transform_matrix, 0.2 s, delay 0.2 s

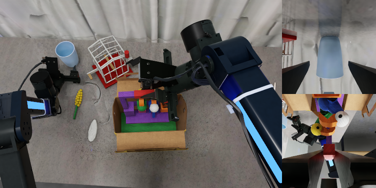R 352 -2 369, -4 74 -68, -100 -5 0, 16. L 593 336 73, 91 -6 -42, 6 100 0, 83. Camera 138 -3 873, 39 2 -92, 2 -100 -2
right matrix: 0.028 -0.999 -0.036 0.352 -0.675 -0.045 0.736 -0.002 -0.737 0.003 -0.676 0.369; gripper: 0.016
left matrix: -0.416 0.063 0.907 0.593 0.024 0.998 -0.058 0.336 -0.909 -0.002 -0.416 0.073; gripper: 0.083

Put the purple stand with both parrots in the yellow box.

right matrix: 0.035 -0.999 -0.040 0.346 -0.646 -0.053 0.761 0.007 -0.763 0.000 -0.647 0.367; gripper: 0.000
left matrix: -0.415 0.065 0.907 0.593 0.025 0.998 -0.060 0.336 -0.909 -0.002 -0.416 0.073; gripper: 0.084
